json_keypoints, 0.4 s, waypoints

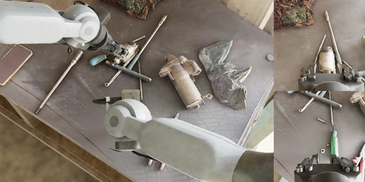R 451 34 54, 30 17 -94, 50 -87 0, 31. L 674 197 67, 49 -10 -87, -20 -98 0, 60. Camera 143 -148 956, 41 22 -88, 47 -88 0
{"right": {"points": [415.3, 13.3, 166.3, 438.4, 55.7, 53.6, 463.7, 11.8, 53.7]}, "left": {"points": [615.9, 209.6, 170.9, 666.1, 157.8, 67.0, 682.5, 236.5, 66.7]}}

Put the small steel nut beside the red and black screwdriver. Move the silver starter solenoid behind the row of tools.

{"right": {"points": [428.0, 20.7, 122.4, 450.8, 62.4, 9.4, 475.9, 19.0, 9.6]}, "left": {"points": [637.0, 203.8, 130.2, 686.9, 151.5, 26.1, 703.6, 231.4, 26.0]}}
